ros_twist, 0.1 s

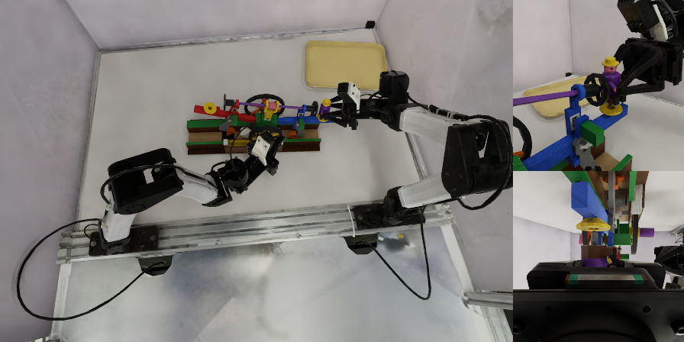R 305 -234 157, 28 91 -31, -96 29 -2, 39. L 217 -90 159, 64 -77 5, -77 -64 0, 0. Camera -145 5 885, 36 -2 -93, -9 -100 -2

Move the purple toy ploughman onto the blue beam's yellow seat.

right_twist: {linear: {x: -0.011, y: 0.000, z: -0.016}, angular: {x: 0.00, y: 0.07, z: -0.01}}
right_gripper: {position: 0.033}
left_twist: {linear: {x: 0.000, y: 0.000, z: 0.000}, angular: {x: 0.00, y: 0.00, z: 0.00}}
left_gripper: {position: 0.000}
